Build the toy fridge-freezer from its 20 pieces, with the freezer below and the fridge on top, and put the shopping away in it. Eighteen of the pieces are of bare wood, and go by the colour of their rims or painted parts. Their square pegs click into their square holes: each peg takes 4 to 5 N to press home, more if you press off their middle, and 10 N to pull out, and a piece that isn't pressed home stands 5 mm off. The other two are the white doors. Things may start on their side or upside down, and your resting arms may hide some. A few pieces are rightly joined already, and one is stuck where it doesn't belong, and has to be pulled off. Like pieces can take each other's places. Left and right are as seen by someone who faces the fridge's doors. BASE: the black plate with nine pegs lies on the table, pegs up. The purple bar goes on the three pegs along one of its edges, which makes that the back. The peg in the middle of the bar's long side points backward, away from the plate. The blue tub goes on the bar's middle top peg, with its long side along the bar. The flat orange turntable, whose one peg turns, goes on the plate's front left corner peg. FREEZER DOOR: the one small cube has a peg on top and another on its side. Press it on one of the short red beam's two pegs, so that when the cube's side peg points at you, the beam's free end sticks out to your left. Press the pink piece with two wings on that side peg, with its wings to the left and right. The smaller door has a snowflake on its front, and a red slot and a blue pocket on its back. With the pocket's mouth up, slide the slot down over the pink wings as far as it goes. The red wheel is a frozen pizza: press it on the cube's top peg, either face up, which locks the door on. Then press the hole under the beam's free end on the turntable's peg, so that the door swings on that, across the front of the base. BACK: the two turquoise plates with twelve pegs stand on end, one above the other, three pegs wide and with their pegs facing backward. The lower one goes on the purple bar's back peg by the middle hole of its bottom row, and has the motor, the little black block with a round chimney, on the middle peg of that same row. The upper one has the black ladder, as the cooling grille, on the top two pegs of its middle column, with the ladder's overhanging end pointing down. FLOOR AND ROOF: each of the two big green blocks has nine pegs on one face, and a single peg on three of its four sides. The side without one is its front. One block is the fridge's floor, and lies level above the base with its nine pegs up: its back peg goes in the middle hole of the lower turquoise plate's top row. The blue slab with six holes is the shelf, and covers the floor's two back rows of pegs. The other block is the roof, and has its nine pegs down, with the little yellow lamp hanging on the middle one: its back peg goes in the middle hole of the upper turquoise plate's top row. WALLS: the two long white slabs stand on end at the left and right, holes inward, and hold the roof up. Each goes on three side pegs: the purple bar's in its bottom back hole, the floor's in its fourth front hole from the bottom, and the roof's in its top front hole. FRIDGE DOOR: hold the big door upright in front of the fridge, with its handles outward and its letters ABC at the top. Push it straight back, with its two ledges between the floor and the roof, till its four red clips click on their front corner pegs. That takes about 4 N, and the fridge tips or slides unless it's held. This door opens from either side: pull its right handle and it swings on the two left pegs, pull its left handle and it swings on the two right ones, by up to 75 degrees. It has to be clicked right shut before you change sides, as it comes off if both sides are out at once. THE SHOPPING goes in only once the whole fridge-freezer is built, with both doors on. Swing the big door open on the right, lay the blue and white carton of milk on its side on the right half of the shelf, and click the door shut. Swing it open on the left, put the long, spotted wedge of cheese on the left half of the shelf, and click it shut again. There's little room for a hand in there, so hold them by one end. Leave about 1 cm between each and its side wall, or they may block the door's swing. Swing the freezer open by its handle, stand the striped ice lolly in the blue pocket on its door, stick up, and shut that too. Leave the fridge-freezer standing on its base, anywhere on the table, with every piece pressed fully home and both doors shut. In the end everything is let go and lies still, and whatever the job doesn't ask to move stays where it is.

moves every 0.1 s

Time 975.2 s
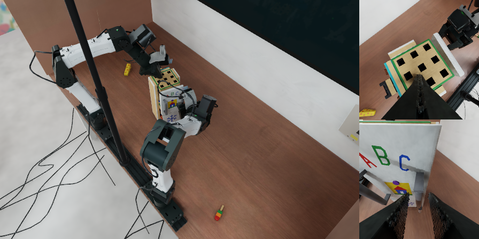C554 R502723437457538582588498547037 L479698452557582496493500400000

R503493506 L490529502499498512500
R503494506 L491529502499498512500
R501495506 L491529503499498512500
R499497508 L491529502499498512500
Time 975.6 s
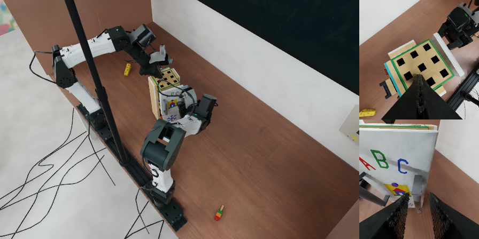C554 R502722438457538582588498547037 L479698452557582496493500400000

R499496509 L490529502499498512500
R499499508 L490529502499498512500
R499500507500500500500 L491529502499498512500
R498502505 L491529503498498512500
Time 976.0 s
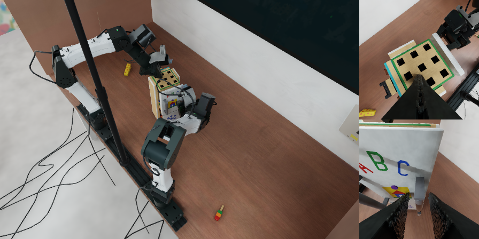C554 R501722440457538582588498547037 L479698452557582496493500400000

R499501504 L491529503498498512500
R500500503 L490529502499498512500
R500500503 L490529502499498512500
R500500503 L490529502499498512500
R500500503 L491529502498498512500
R500500503 L491529502498498512500
R500500503 L490529502499498512500
R500500502 L490529502499498512500
R500499502 L490529502499498512500
R500499502 L491529502498498512500
R500499502 L491529502498498512500
R500499502 L490529502499498512500
R500499502 L490529502499498512500
R500499502 L490529502498498512500
R500499502 L491530502498498512500
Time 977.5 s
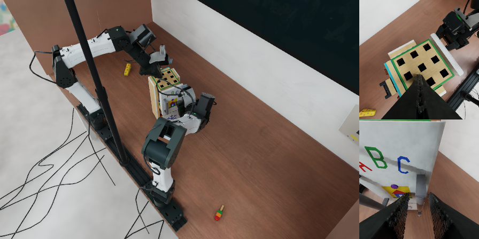C554 R501723440457538582588499547037 L479698452557582496493500400000

R500499502 L490530502498498512500
R501496500500501500537 L490529502499498512500
R503494498501501499537 L491528502499498512500
R501493495501500500518 L491529502498498512500
